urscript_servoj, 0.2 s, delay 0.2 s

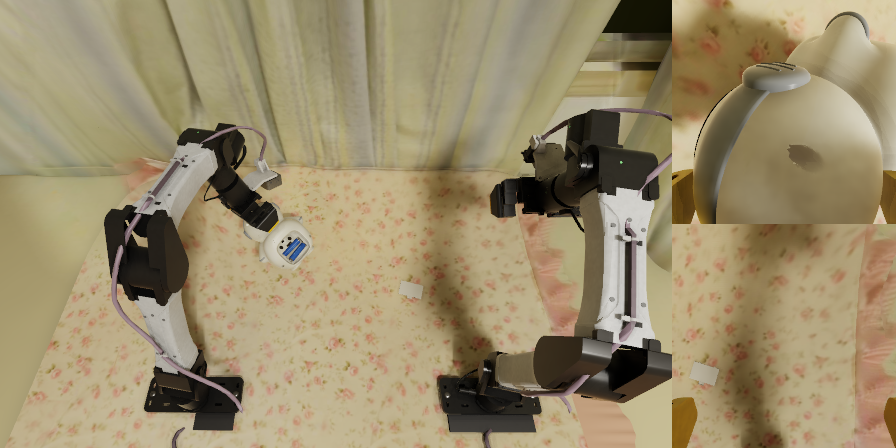R joints -12 77 97 -83 -6 -12, 279 -349 297, 47 2 -88, 3 -100 -1, 94. L joints -10 111 101 -79 21 32, 358 192 142, -3 -35 -94, -66 -70 28, 87. Camera -169 -1 877, 57 1 -82, 1 -100 -1
servoj([-0.2078, 1.3457, 1.6885, -1.4416, -0.1100, -0.2084]) # right
rq_move(0) # right
servoj([-0.1689, 1.9344, 1.7691, -1.3778, 0.3639, 0.5545]) # left
rq_move(18) # left

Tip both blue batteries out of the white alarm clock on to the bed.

servoj([-0.2135, 1.9013, 1.8889, -1.3825, 0.1834, 0.7929]) # left
rq_move(129) # left
